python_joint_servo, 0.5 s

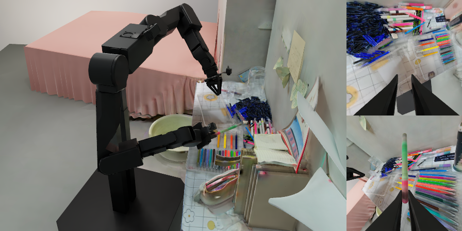R joints -3 15 29 -107 -48 0 38, 488 -2 136, 57 74 -35, 53 -66 -53, 12. L joints 48 -82 -84 123 100 27 -20, 429 330 156, 46 -27 -85, -8 -96 26, 27. Torso joints 60. Base. Camera 719 -1202 1067, -27 78 -56, 94 33 0
right.servo_j([-0.044, 0.265, 0.507, -1.860, -0.830, -0.003, 0.655])
right.gripper.move(0.012)
left.servo_j([0.833, -1.431, -1.470, 2.143, 1.737, 0.476, -0.350])
left.gripper.move(0.027)
torso.move(0.060)
base.move(0.000, 0.000, 0.000)

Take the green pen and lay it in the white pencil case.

right.servo_j([-0.082, 0.338, 0.517, -1.905, -0.766, -0.009, 0.728])
right.gripper.move(0.000)
left.servo_j([0.792, -1.537, -1.513, 2.119, 1.696, 0.427, -0.289])
left.gripper.move(0.028)
